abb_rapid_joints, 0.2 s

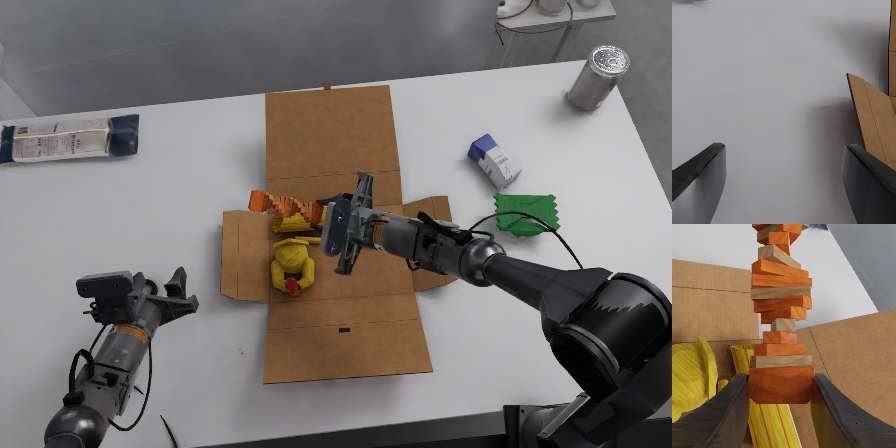R joints 47 104 -53 -50 -20 7, 372 3 133, 55 66 -50, 82 -35 45, 33. L joints 3 70 -15 26 -22 -29, 305 275 108, 85 -13 -52, -7 -99 13, 62. Camera -2 3 875, 43 -3 -90, -12 -99 -3
T_ROB_R: MoveAbsJ [47.2,103.7,-52.7,-50.0,-19.9,7.1], vmax, fine, tool0;
T_ROB_R: g_MoveTo 33.1;
T_ROB_L: MoveAbsJ [2.6,70.2,-14.5,26.3,-22.2,-29.1], vmax, fine, tool0;
T_ROB_L: g_MoveTo 61.5;

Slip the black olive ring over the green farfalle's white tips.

T_ROB_R: MoveAbsJ [50.4,102.6,-51.9,-48.3,-13.3,14.3], vmax, fine, tool0;
T_ROB_R: g_MoveTo 0.0;
T_ROB_L: MoveAbsJ [4.3,74.3,-14.3,15.9,-18.2,-18.8], vmax, fine, tool0;
T_ROB_L: g_MoveTo 62.3;
